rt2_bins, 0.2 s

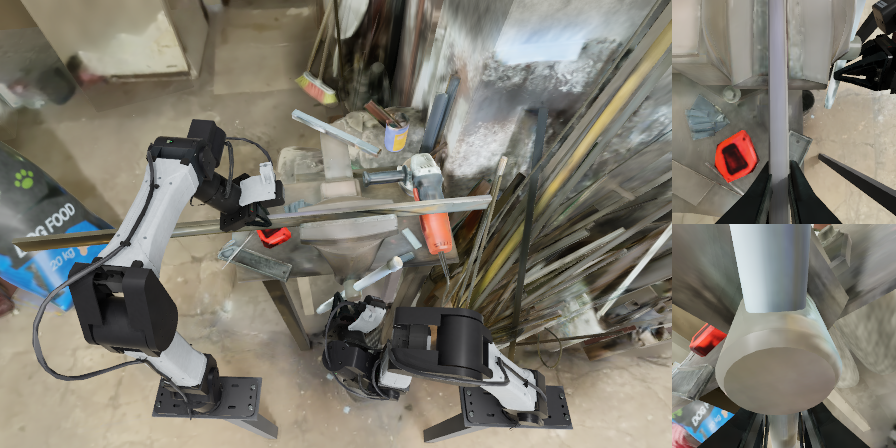R 213 41 12, 96 21 -19, 7 -81 -58, 22. L 304 197 201, 7 -54 -84, -99 -13 0, 10. Camera -120 39 892, 52 2 -86, 3 -100 -1

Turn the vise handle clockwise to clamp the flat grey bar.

0 127 132 132 157 135 127 255 128 128 128 128 128 128 255
